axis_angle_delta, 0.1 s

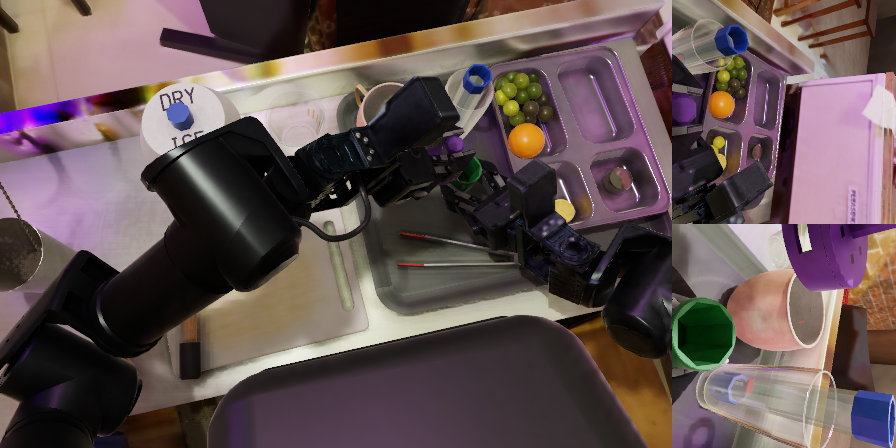R 352 -207 60, 79 36 -48, 42 -91 0, 42. L 345 -163 223, 18 -83 -52, -98 -21 -1, 22. Camera 152 15 821, 22 -4 -98, -20 -98 0

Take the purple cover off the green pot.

right position: -1.0 -1.1 -1.3; rotation: -0.11 0.32 -0.94 4.8; gripper: 2.4
left position: 0.0 0.0 0.0; rotation: 0.07 0.43 -0.90 0.1; gripper: 0.5
